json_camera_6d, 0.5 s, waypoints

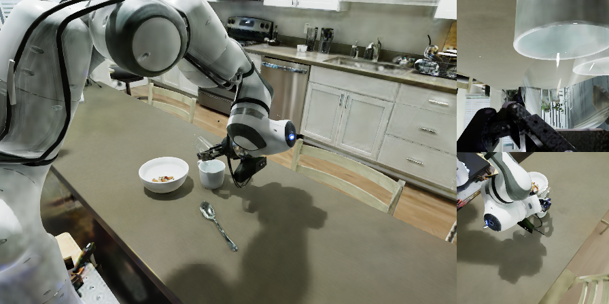R -72 0 1001, -67 14 73, -66 35 -67, 72. Camera 609, 2 -87 -49
{"arm": {"position": [-0.072, 0.000, 1.001], "rotation": [0.348, 0.927, 0.139, -0.659, 0.347, -0.667], "gripper": 0.072}}

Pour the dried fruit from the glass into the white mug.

{"arm": {"position": [-0.078, -0.009, 0.999], "rotation": [0.320, 0.930, 0.183, -0.645, 0.355, -0.677], "gripper": 0.032}}
